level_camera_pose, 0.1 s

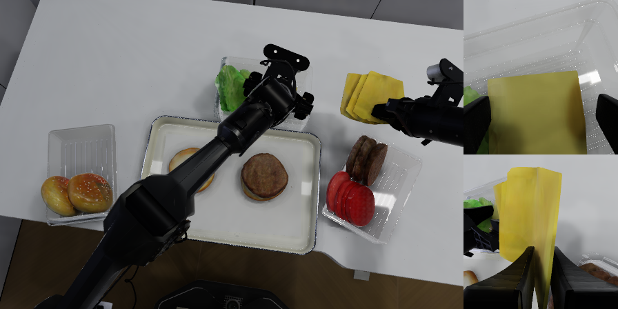R 273 606 276, -46 74 49, 81 57 -9, 12. L 104 713 369, 19 85 50, 91 3 -41, 88. Camera 755, 0 95 31, 100 0 0
R568652319454574549581557491012 L526678342519585550591503459088

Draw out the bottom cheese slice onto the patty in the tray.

R568652319454574549581557491007 L526679342519585550591503459083
